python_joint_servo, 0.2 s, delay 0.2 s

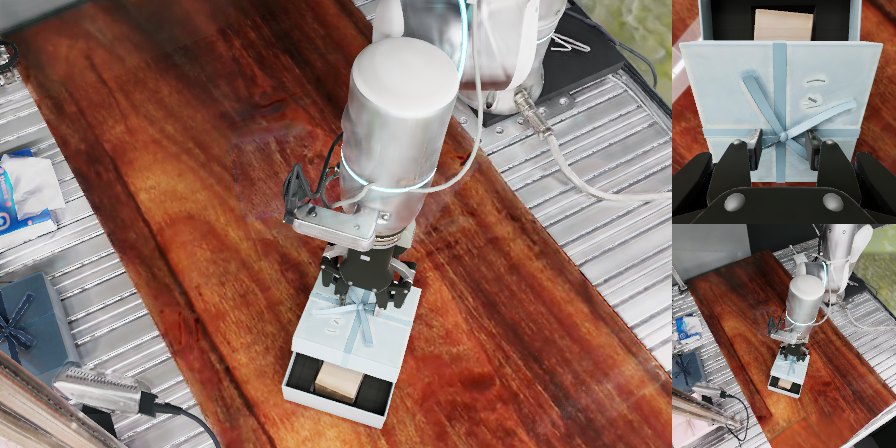R joints 11 -23 27 135 -31 72 21, 425 279 90, 11 12 -99, 71 -71 0, 40. Camera 630 549 998, -23 -39 -89, -89 46 2
arm.servo_j([0.197, -0.403, 0.479, 2.355, -0.546, 1.263, 0.363])
arm.gripper.move(0.040)

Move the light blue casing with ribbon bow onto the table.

arm.servo_j([0.195, -0.396, 0.482, 2.358, -0.546, 1.266, 0.365])
arm.gripper.move(0.009)
